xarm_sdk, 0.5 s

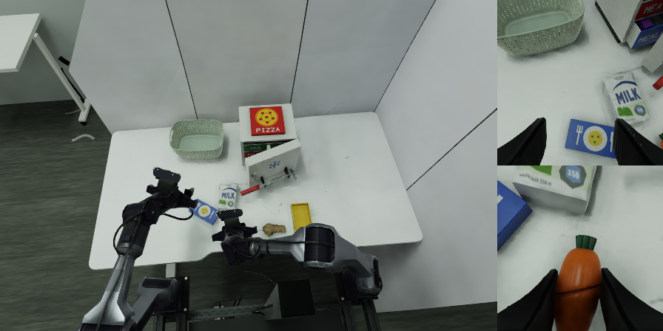R 201 82 42, 54 2 -84, 10 -99 3, 31. L 278 229 226, 61 -26 -75, -40 -92 0, 51. Camera -99 32 1038, 48 -1 -88, -7 -100 -2
right.set_servo_cartesian([201.0, 82.1, 41.9, 177.7, -33.0, 6.7])
right.set_gripper_position(262)
left.set_servo_cartesian([277.7, 228.5, 226.2, -179.9, -41.5, -23.5])
left.set_gripper_position(435)

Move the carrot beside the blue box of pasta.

right.set_servo_cartesian([195.7, 100.9, 24.9, 180.4, -33.1, 4.7])
right.set_gripper_position(0)
left.set_servo_cartesian([277.7, 228.5, 226.0, -179.8, -41.5, -23.5])
left.set_gripper_position(428)
